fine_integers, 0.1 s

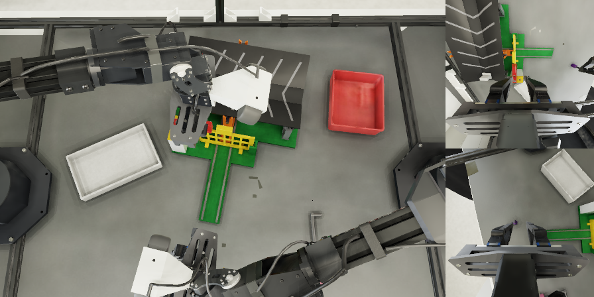R -154 92 91, 14 54 -83, 97 -24 1, 35. L 101 42 169, -2 -7 -100, -98 18 0, 36. Camera -146 -1 780, 30 0 -95, -1 -100 0
-15352,9190,9099,-21250,-16707,-6636,3486,10083,4156,16937,19744,-23625,701,3633

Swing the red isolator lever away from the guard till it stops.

-16436,10476,9377,-21123,-16561,-6753,3450,11058,3453,17414,19932,-24087,218,3578
